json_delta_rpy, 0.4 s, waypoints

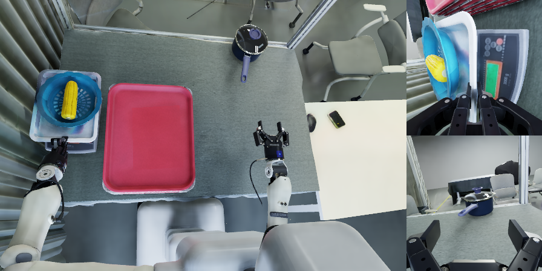R 497 -288 182, 100 1 -1, 1 -99 -14, 88. L 431 504 125, 79 -1 -61, -61 1 -79, 11. Camera 151 201 1140, 28 -20 -94, -5 -98 19

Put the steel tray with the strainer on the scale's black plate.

{"left": {"position": {"x": 0.7, "y": 2.5, "z": -8.7}, "rotation": {"roll": -0.3, "pitch": -0.1, "yaw": 0.0}, "grip": 0.00}}
